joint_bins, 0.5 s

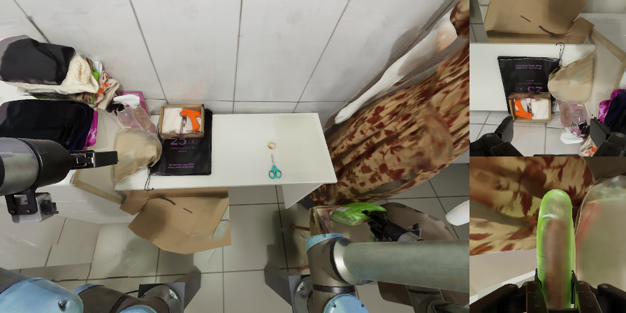R joints -3 -67 143 -154 -51 161, 286 -597 -31, 63 13 -77, -75 -16 -64, 30. L joints 73 -126 111 -105 -83 -15, 381 327 443, 50 -1 -87, 0 100 -2, 88. Camera 175 33 850, 44 -5 -90, -5 -100 3

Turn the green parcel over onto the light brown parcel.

108 145 127 137 136 98 0 128 128 128 128 128 128 255
